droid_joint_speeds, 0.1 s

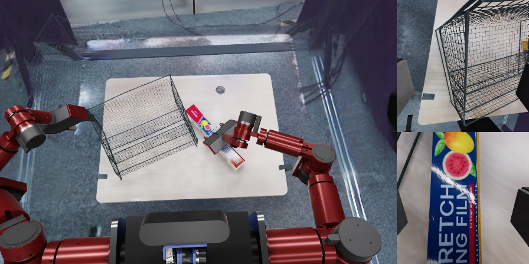R joints 162 -86 4 73 -131 64 35, 470 -109 80, 48 24 -84, 60 -79 12, 78. L joints -135 -46 131 -114 -64 88 -66, 469 388 251, 28 -33 -90, 19 -90 39, 77. Camera 6 -28 1291, 36 -1 -93, -4 -100 -1

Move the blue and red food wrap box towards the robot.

[0.00, 0.07, 0.02, 0.04, 0.03, -0.03, -0.04, 0.01, 0.00, 0.00, 0.00, 0.00, 0.00, 0.00, 0.00, 0.01]
